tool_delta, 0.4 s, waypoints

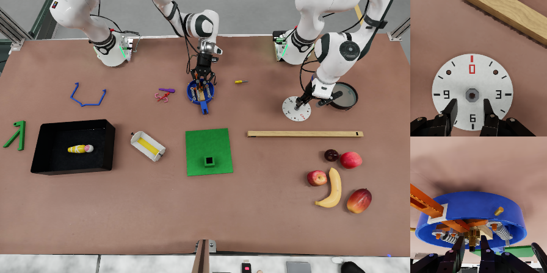R -38 898 597, -15 65 -74, 98 0 -20, 25. L 477 878 486, 0 100 -1, -89 0 -46, 39. Camera 939, -1 94 33, 100 2 0

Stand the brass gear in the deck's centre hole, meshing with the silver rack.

R480487461501504504501 L498500541500499500499
